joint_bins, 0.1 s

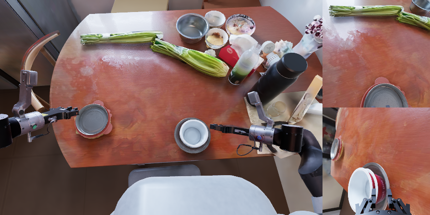R joints -32 46 14 -114 77 55 20, 308 -208 82, 38 74 -55, 21 -65 -73, 21. L joints -7 99 33 -108 -97 26 -12, 409 346 136, 51 -40 -76, -33 -91 25, 21. Camera 117 26 822, 37 -3 -93, -9 -100 0

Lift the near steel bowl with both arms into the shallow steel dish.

125 122 130 133 136 131 126 79 128 128 128 128 128 128 128 78
